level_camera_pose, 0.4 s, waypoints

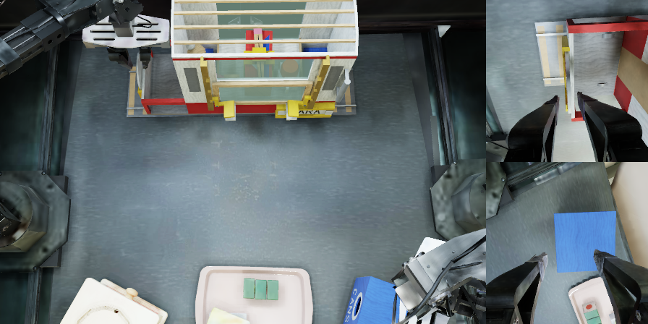R 278 755 -16, 34 93 -14, -35 -1 -94, 48. L -206 841 428, -1 100 -2, 100 1 1, 20. Camera 976, 0 96 26, 100 0 0
R569689246534593486465499406048 L448710357499600498600501501020

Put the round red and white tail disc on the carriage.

L442694353500600499600500501020
